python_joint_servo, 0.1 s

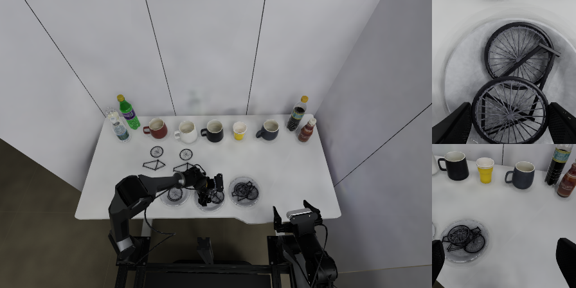R joints 2 -1 -30 2 63 -9, 102 -285 273, 88 12 -47, 17 -98 8, 100. L joints -51 111 -63 0 38 33, 226 12 41, 5 -14 -99, -100 -8 -4, 66. Camera -122 -43 1077, 51 1 -86, 1 -100 -1
right.servo_j([0.040, -0.018, -0.520, 0.041, 1.106, -0.150])
right.gripper.move(0.100)
left.servo_j([-0.892, 1.943, -1.103, -0.002, 0.656, 0.576])
left.gripper.move(0.066)

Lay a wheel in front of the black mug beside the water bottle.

left.servo_j([-0.896, 1.904, -1.135, -0.001, 0.724, 0.571])
left.gripper.move(0.061)
